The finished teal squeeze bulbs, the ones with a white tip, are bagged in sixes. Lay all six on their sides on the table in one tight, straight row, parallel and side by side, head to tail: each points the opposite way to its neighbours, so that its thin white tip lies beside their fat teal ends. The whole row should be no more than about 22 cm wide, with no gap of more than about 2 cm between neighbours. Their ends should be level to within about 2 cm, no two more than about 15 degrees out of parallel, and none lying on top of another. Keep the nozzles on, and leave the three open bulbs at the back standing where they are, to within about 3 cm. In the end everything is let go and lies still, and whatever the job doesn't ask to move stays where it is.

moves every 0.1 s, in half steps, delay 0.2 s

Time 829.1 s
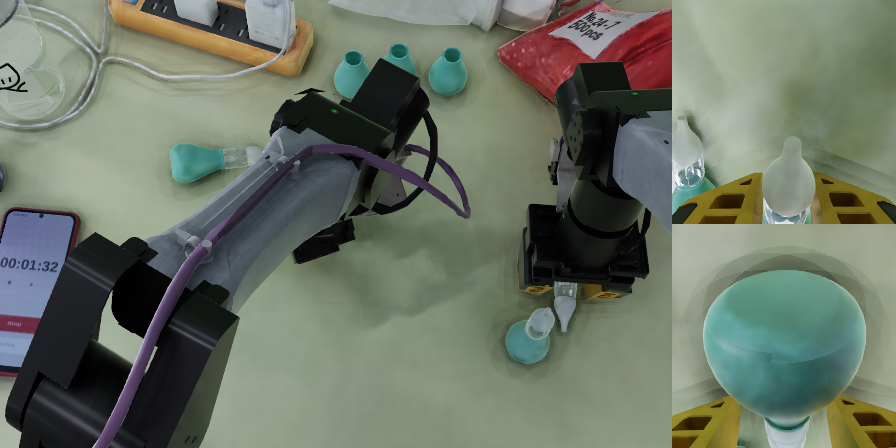C568 R550702318499599483600500490041 L482699336471592527530536412019

R502514500498500500474 L479486489498498504500
R502514498500500500474 L486472493504498496500
R504514498500500500486 L493450490509500488500
R504514498500500500495 L497428482511504481500
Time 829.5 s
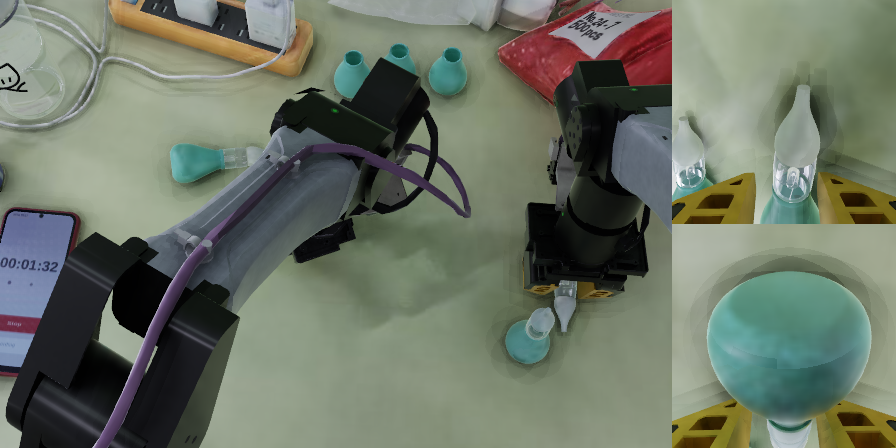C568 R550702318498598482600500490020 L483699337472592528530536412027

R502500492502502500495 L487398473513504471500
R503488484504502500495 L479382471514506465500
R503486482504502500505 L473404475509504472500
R503456480504510504500 L463418472507506470511
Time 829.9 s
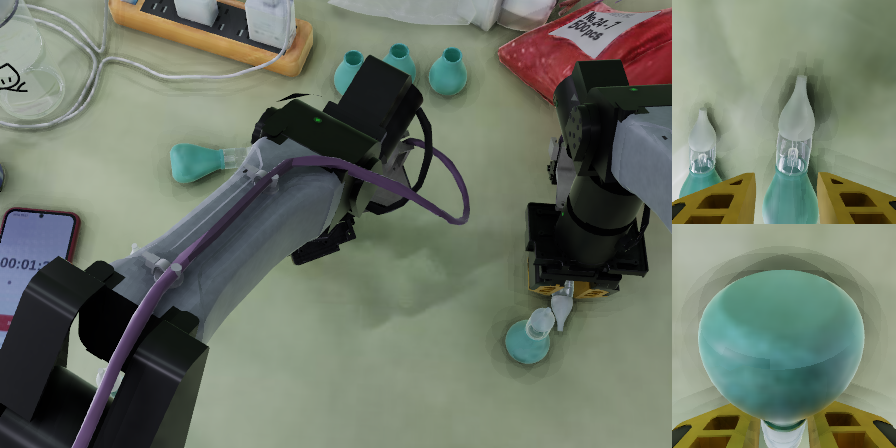C568 R550702318498598482600500490020 L484689335485593535534538414027

R503424478502518508500 L458430466506508466511
R501398478502524510500 L450438457506510464514
R499380480501528512500 L454432466510508462508
R495384480501528512500 L465438472512510465500
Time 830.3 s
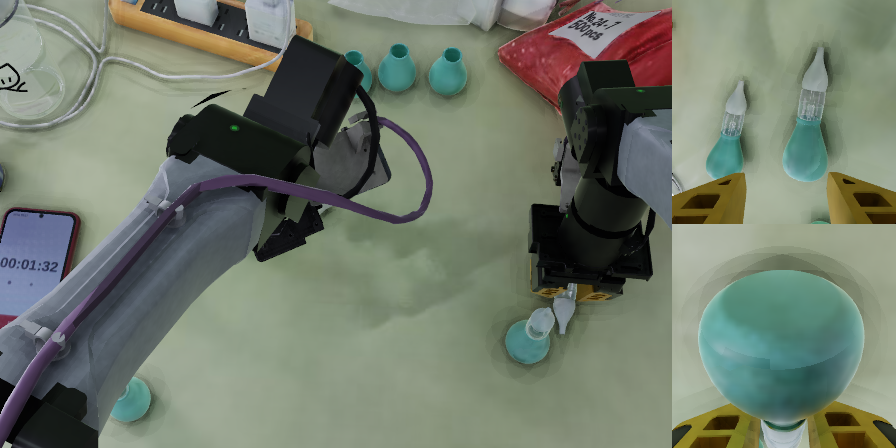C568 R550697316496598483599502486020 L478679332500592539539536415041

R485390475499530512500 L467450470510510466505
R477392473497532514500 L466460468508512468505
R475392475499534514500 L464462466510510468500
R459398478501534516500 L464462466512512469500
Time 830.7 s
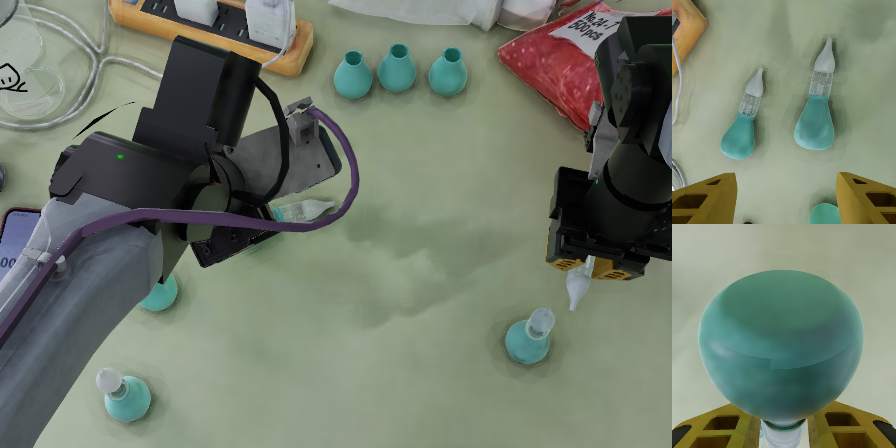C568 R549682317490599486596506474020 L472672330516588545544534417049

R443404477501534516500 L466464466512512467500
R431410479501534516500 L466468466512512467500
R443432479501526514500 L479476471509512474500
R437440485503528516500 L482478469509512474500
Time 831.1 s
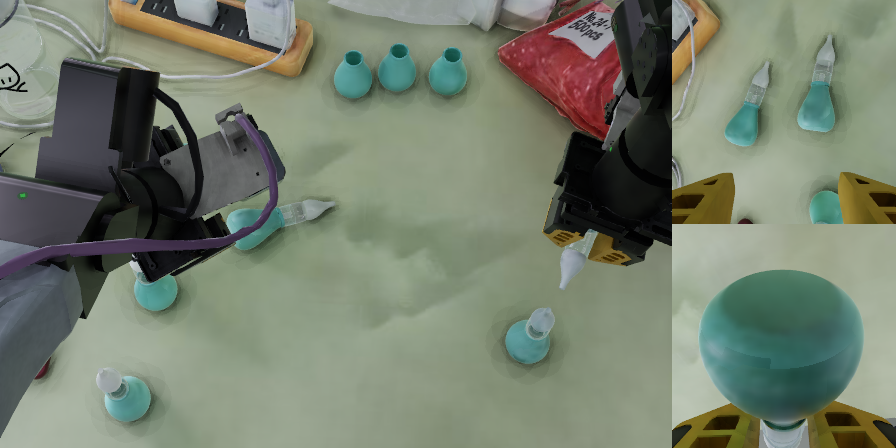C568 R543670318482598490591512460020 L464669327530582549547531418049

R432446493505532516500 L478480467511514473500
R418444502511534519500 L464480462511510471500
R406450505513536521500 L460480460514512469500
R403458513515540521500 L466480458516514467500
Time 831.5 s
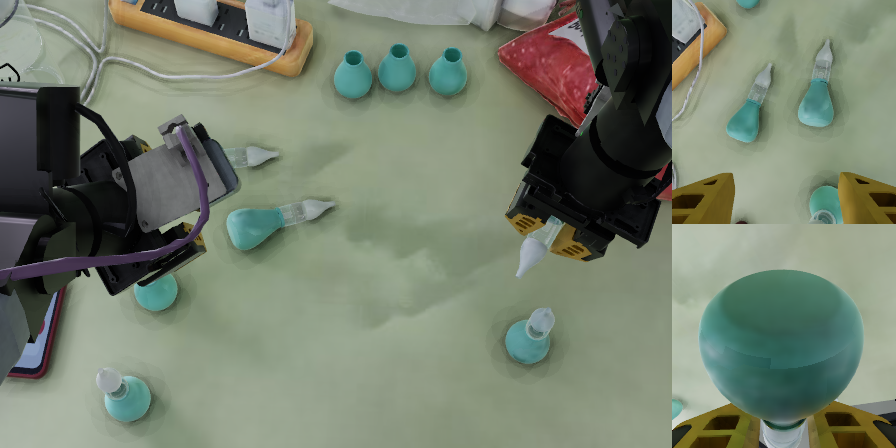C568 R533665317477597492585516450020 L459668325540576551550528418049

R407466521519540521500 L470484458514516467500
R405472523517542523500 L472496455510514464500
R405476519517542525500 L472508453506514460500
R409476518515540525500 L475516449502514460500
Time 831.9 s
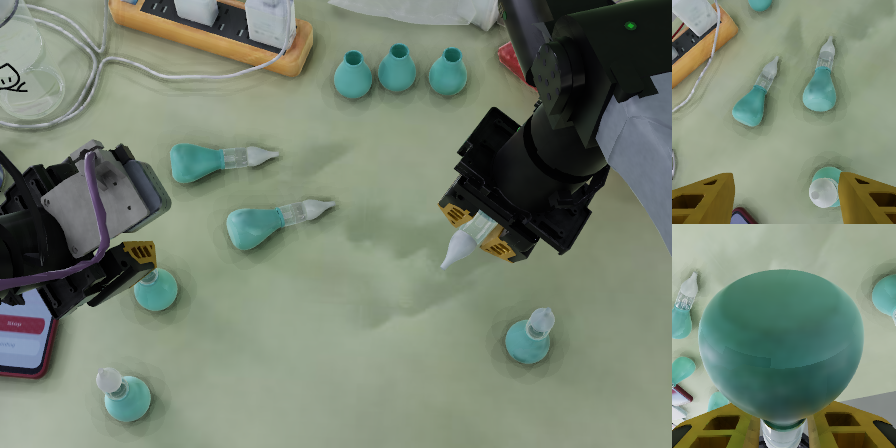C568 R519662317470595499575523438020 L450668322551567554553525419049

R407482519517542523500 L473520449504514458500
R405484525519542523500 L475526449504514456500
R413486526519542521500 L479530445502512456500
R418496530519540521500 L490534455502510462500
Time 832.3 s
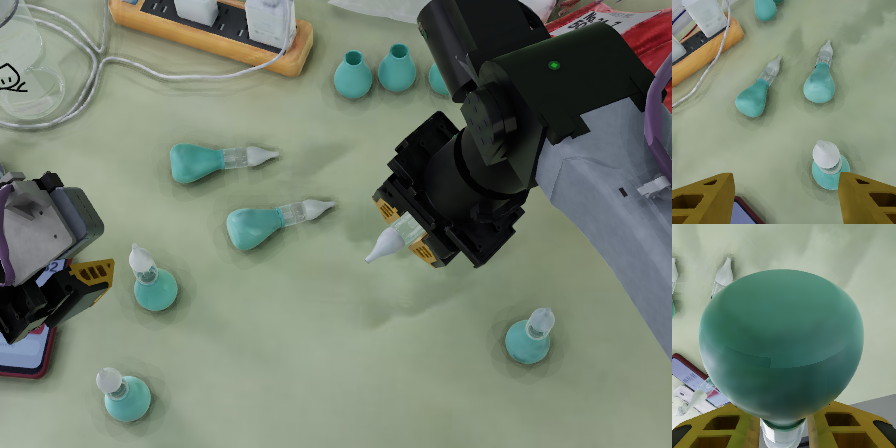C568 R505664317465593505563528427020 L442671318561556556555520419049

R422508532517538519500 L502536466504510466500
R422518532517538519500 L507542474506508468500
R438512531515530517500 L507532478505506472500
R448530533515528517500 L519518489503508478500
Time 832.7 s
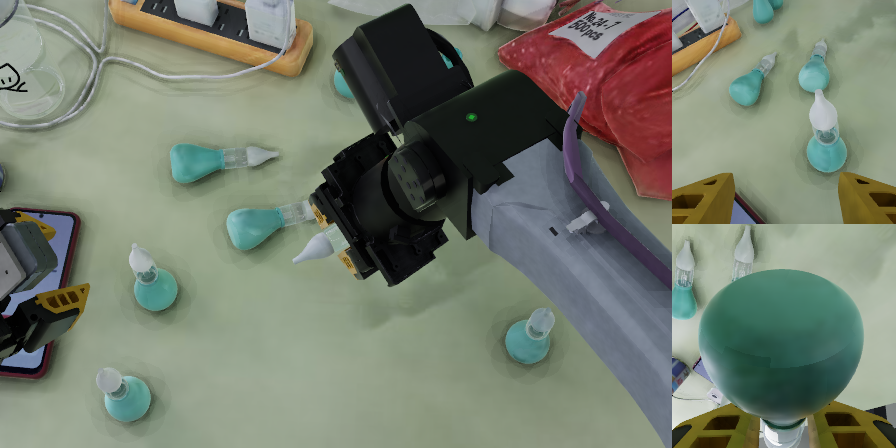C568 R492667317461591513549533419020 L438678315569546555555515418049

R456550536515528517500 L530506497499512482500
R454570532513528515500 L540506502495516482500
R458576532513526515500 L538506498491514484500
R466568538515524515500 L530500493491510486500
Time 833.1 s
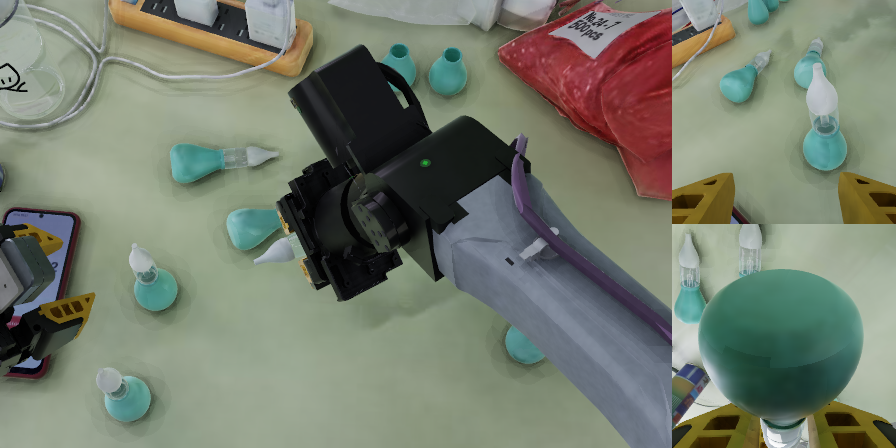C568 R487676317459589518539535415020 L439683316573543553553512416049

R478556539515520513500 L521494487491506488500
R482542539515518511500 L519494485491504488500
R482520535515512511500 L517494485491504488500
R480514533512508509500 L515494485491502488500
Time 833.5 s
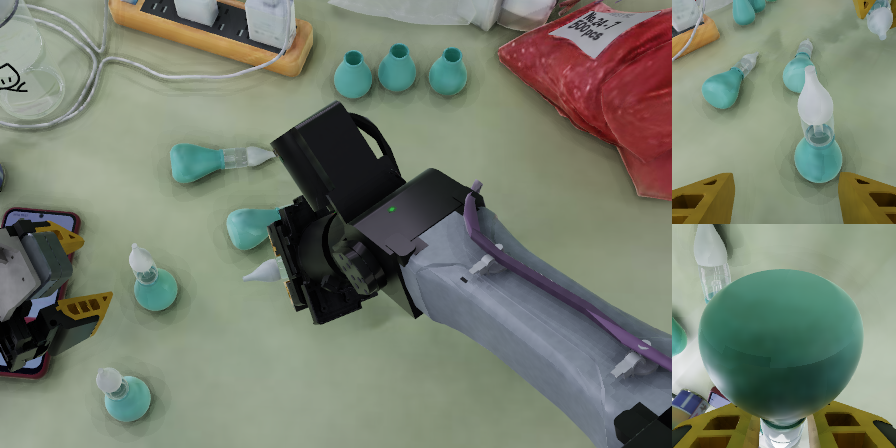C568 R484687319458588522530536412020 L441684317575543550550511414049

R480512533510506506500 L513494485491502488500
R480516531508506504500 L513492485491502488500
R480510533508504504500 L513492485491502488500
R478498537510504506500 L513492485491502488500
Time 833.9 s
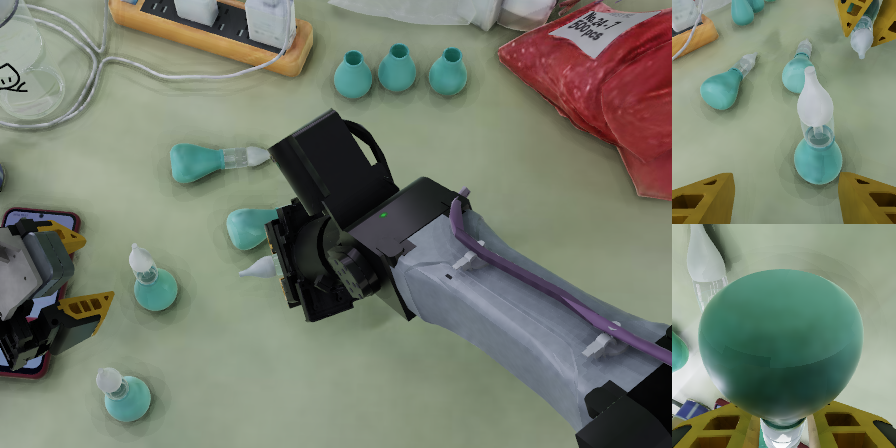C568 R483692320459588522528535411020 L441684317576543550550511414049

R478488537512504509500 L513492485491502488500
R482490531512504507500 L513492485491502488500
R489496525508502504500 L513492485491502490500
R491498524506502502500 L513494485493502490500
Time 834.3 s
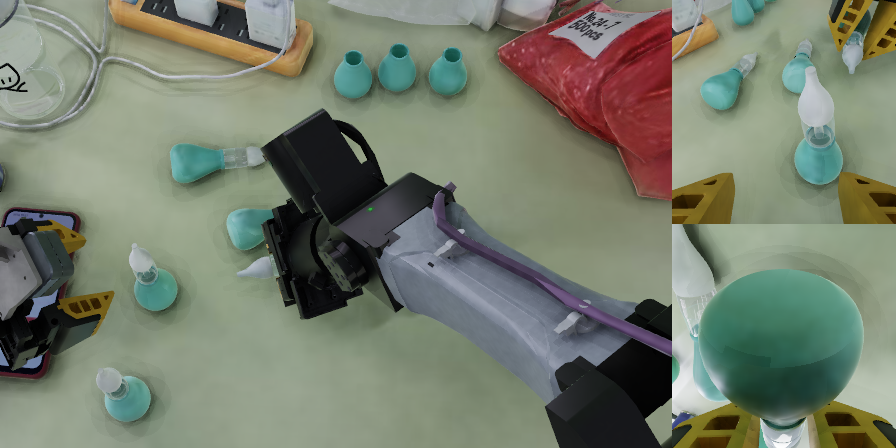C568 R482694322459589521528534410020 L442684317576542549550510414049

R491496524508502504500 L511496487492502492500
R493492520508502504500 L509498488494500494500
R493490518508502504500 L506498490494500496500
R493490518508502504500 L506500490494500496500
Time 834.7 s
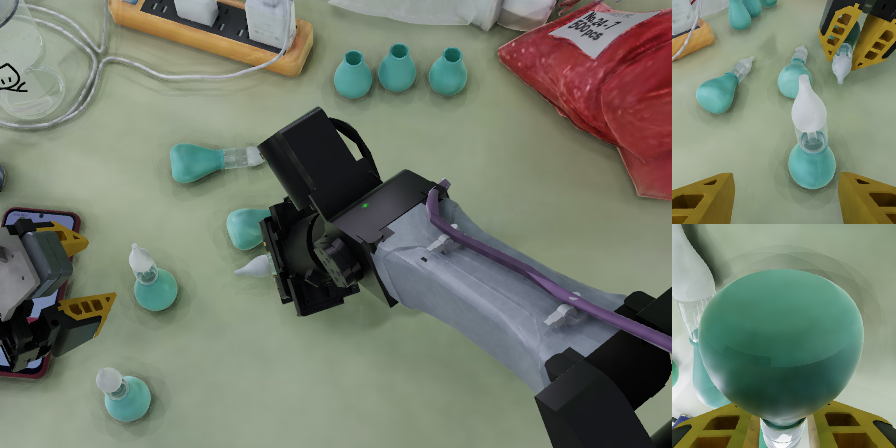C568 R482695322459589521528534410020 L442684316577541549550508414049

R493490518508502504500 L506498490494500496500
R493490518508502504500 L506498490494500496500
R493490518508502504500 L506500490494500496500
R493492518508502504500 L506498490494500496500
R493492516508502502500 L506498490494500496500
R495492514506502502500 L506500490494500496500
R497494512 L506500490494500496500
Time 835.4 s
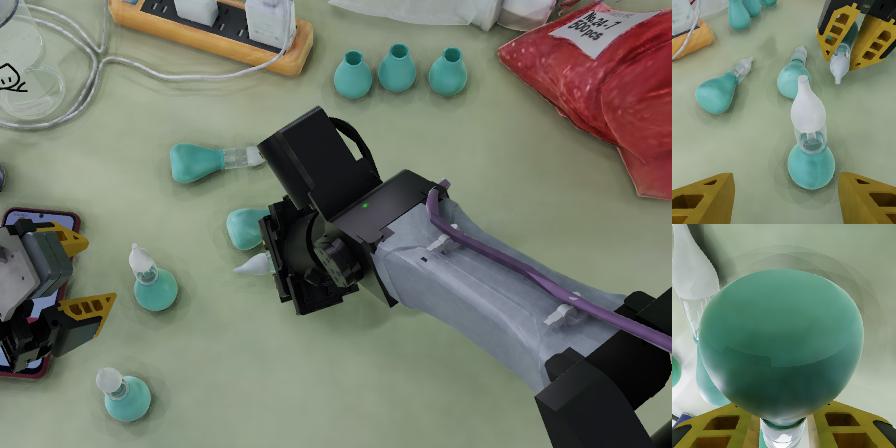C568 R481695323459588522528535411020 L442684316577541549550508414049

R498496510 L506500490494500496500
R498496508 L506498490494500496500
R498496510 L506500490494500496500
R498496510 L506500490494500496500
R498496510 L506500490496500496500
R498496510 L506498490496500496500
R498496510 L506500490496500496500
R498496510 L506500490496500496500
R498496508 L506500490
R500498506 L506500490
L506500490
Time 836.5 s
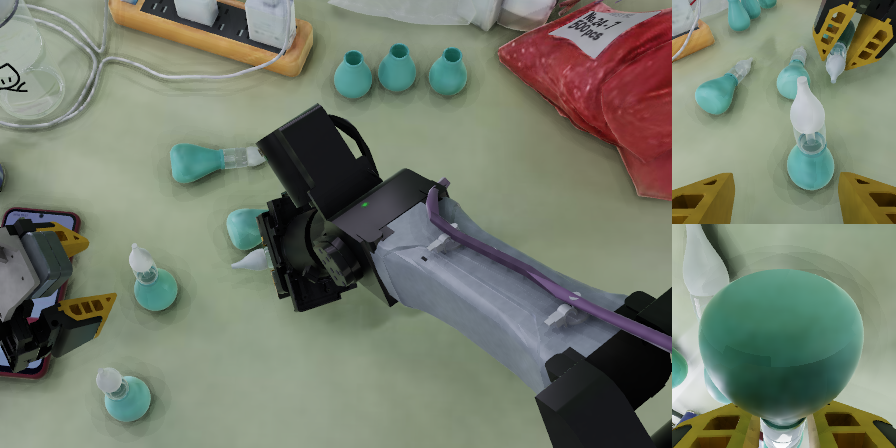C568 R481694324458588523527536411020 L442683316578541548550508414049

L504500490
L504502490
L504502492
L502502492
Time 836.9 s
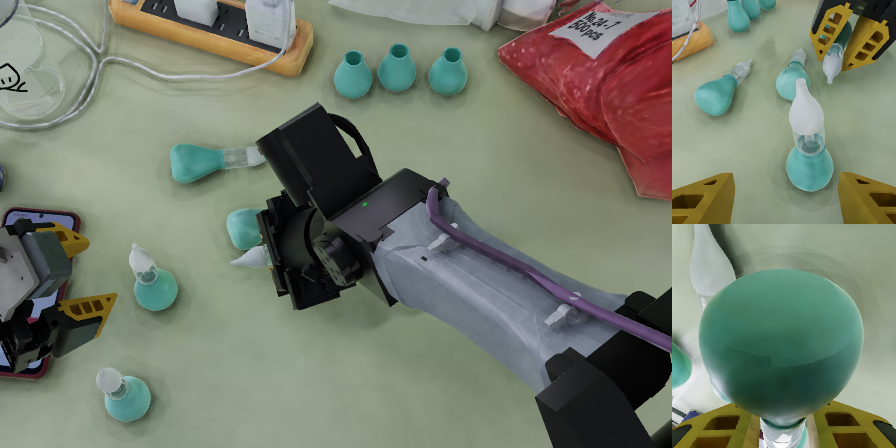C568 R481694324458588524527537411020 L443683316578540548550507414049

L504502492
R500510504500498498500 L512506495496504498500
R502518508500496496500 L520510497496508498500
R503524514500496496500 L536514500494512498500
R505524518500494494500 L546520502492516498500
R505518518502494496500 L544520506492516498500
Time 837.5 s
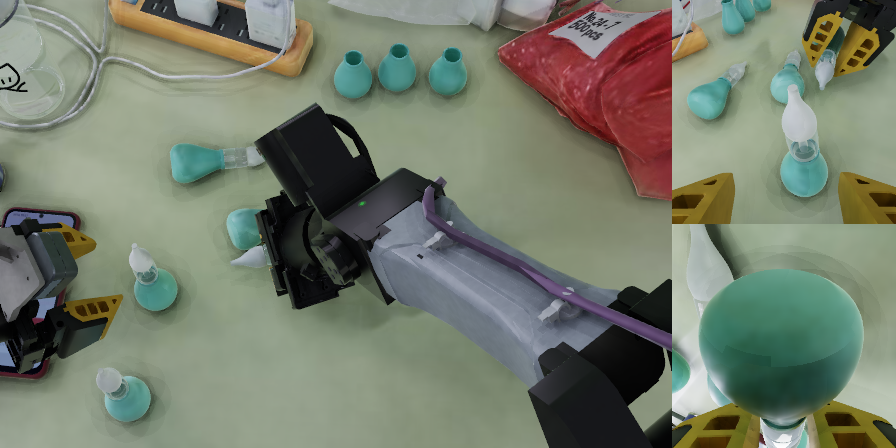C568 R480696325459588523527536411020 L446684316580540545547506412049

R505512518502494496500 L537520514494516498500
R506510508500494496500 L521512517496510500500
R504510506 L513508517498508500500
R506506500 L505502510
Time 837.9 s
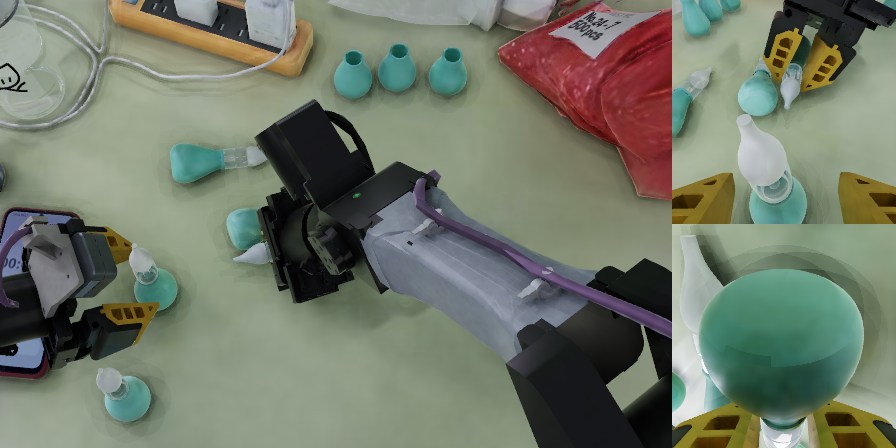C568 R480699327460589523528535411020 L453687316584540535538501408049

R506504498 L500500508
R506502498500496498514 L498500506
R506502498500496498508 L498500506
R506502498 L498500506
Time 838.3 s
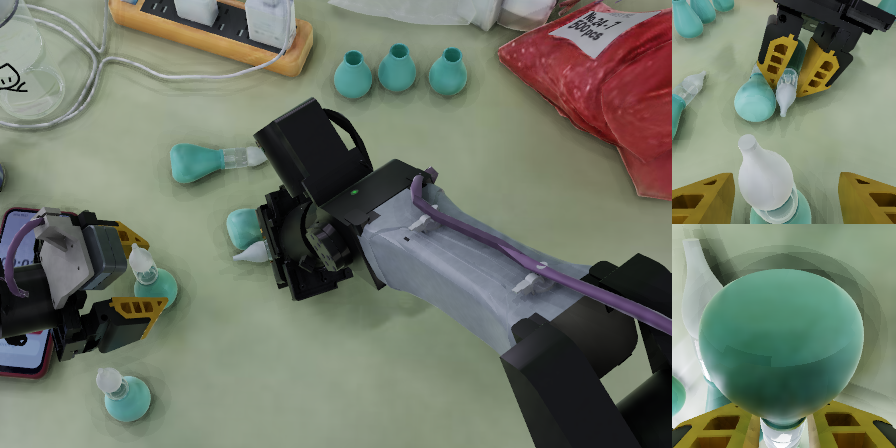C568 R480699328460589522528535411024 L454687316585540534537501407049

R506500498 L498500506
R506502498 L498500506
R506502498 L498500506
R504502498 L498500504
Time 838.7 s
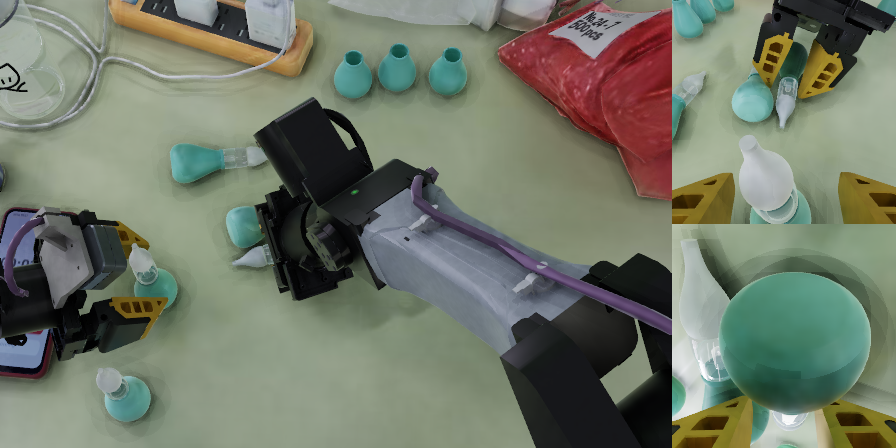C568 R481699328460589522529535411028 L454687317585540534537500407049

R508488490 L500502500502500502488
R515476483502496500500 L500502500502500502488
R525462471504492496500 L500502500502500502469
R538446458506490490500 L500502500502500502476
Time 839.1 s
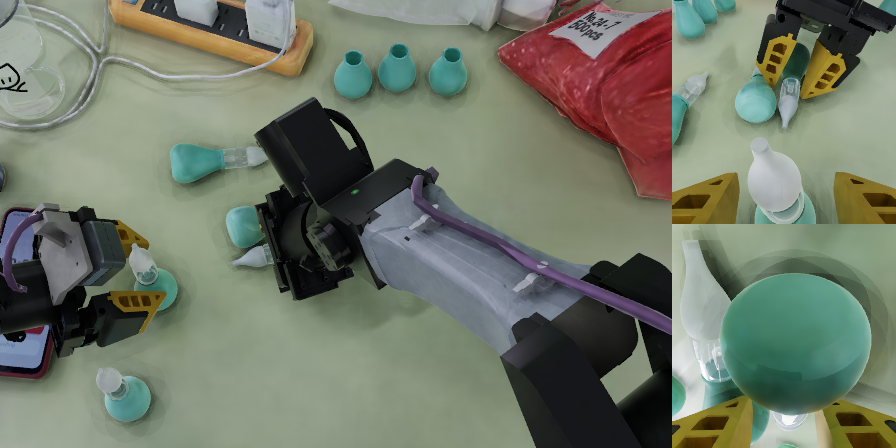C568 R481699328460589523529535411028 L454687317585540534537501407038

R555428451509482484500 L500502500502500502487
R569422447509476478500 L498502500502500502494
R567442447505474478500 L498502500502500502494
R583458446503472472513 L498494496504498504494
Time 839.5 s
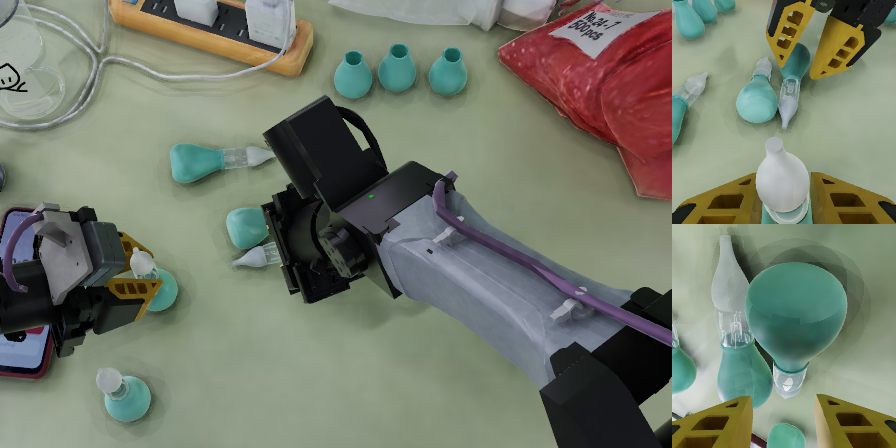C568 R484690325461588527534541415028 L454687317585540534537501407020

R593470445502468468513 L498486490506498506504
R585478448499472472507 L498484490508498506500
R589472448503468470508 L495474484503494514500
R591470446506464468508 L491468484499492522500
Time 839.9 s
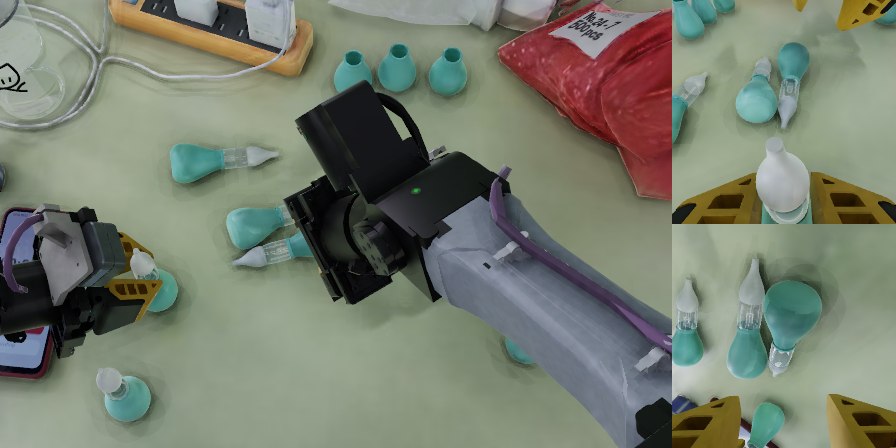C568 R494682323466590527547541422040 L454687317585540534537501407020

R575480450501470474505 L491474486497492522500
R579478450503468472500 L490466492495490530500
R581478448503464470500 L490458498492488540500
R593474445506460466500 L502462502496484550500
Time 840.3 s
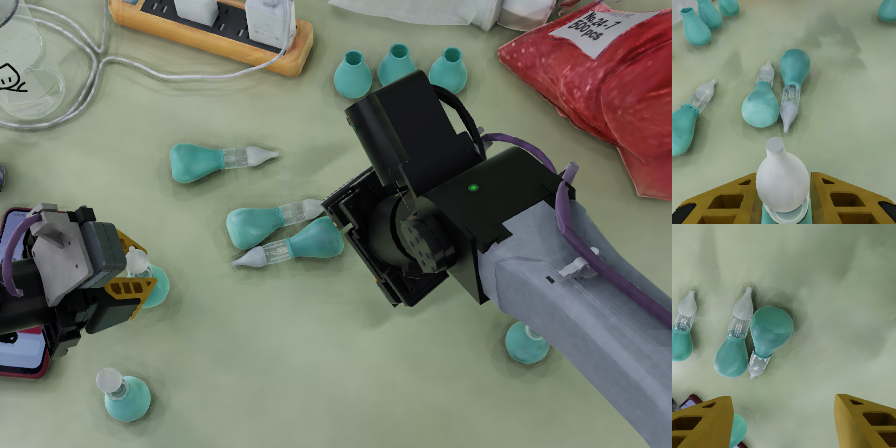C568 R503677321471591529560541431048 L454682316581546536538506408020

R597466445508458464500 L511468511503482554500
R597468445508456464500 L520490507501478556500
R593472443508454462500 L518506507497476556500
R593476443506454462500 L512512503493472556500
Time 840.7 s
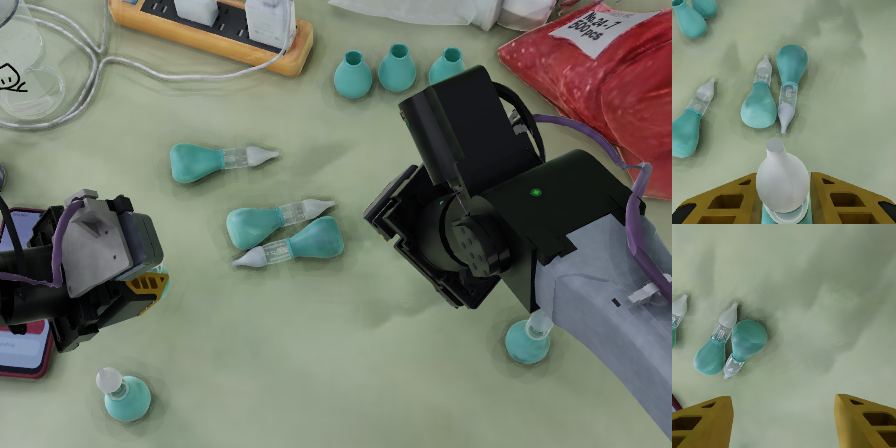C568 R514671319478592532575537445048 L459676315569563536536514408020

R591476440506454462500 L506508500491472556500
R591474442506454462500 L502512504491472558500
R591474442506454462500 L500516506491472560500
R587474440506452464500 L497508514497472560500
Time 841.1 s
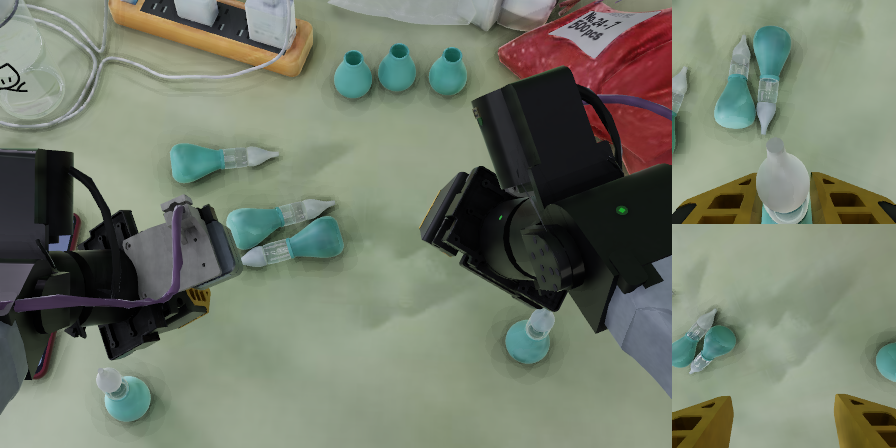C568 R527665316485592536588529463048 L467680311550581532534515407020

R585476440504450466500 L497506514499472560500
R579468442506450468500 L493506514499472560500
R573460448507452472500 L493502514501472558500
R550466452505458478500 L483498517506474546500
